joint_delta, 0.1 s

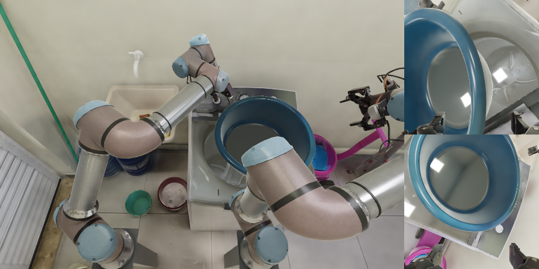R joints 25 -94 84 -77 -60 -6, 429 -592 1309, 43 26 -87, 75 43 50, 88. L joints 53 -51 54 -94 -121 3, 611 -157 1143, -28 -42 -86, 55 66 -51, 88. Camera -92 -37 1941, 54 -2 -84, 1 -100 3

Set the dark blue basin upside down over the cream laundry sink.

R500499501499500500500 L491500528466500489500
